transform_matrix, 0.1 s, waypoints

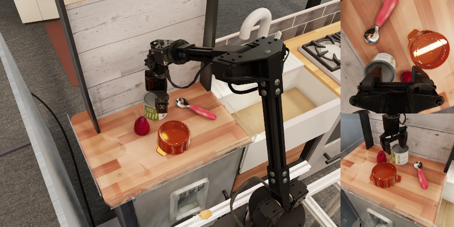R 362 65 82, 2 0 -100, -93 37 -2, 49. Camera -154 277 682, 59 -27 -76, -41 -91 0
matrix: -0.372 -0.928 0.021 0.362 -0.928 0.372 0.001 0.065 -0.009 -0.019 -1.000 0.082; gripper: 0.049

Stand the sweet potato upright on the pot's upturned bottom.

matrix: 0.069 -0.998 0.012 0.360 -0.998 -0.069 0.004 0.124 -0.003 -0.013 -1.000 0.071; gripper: 0.050
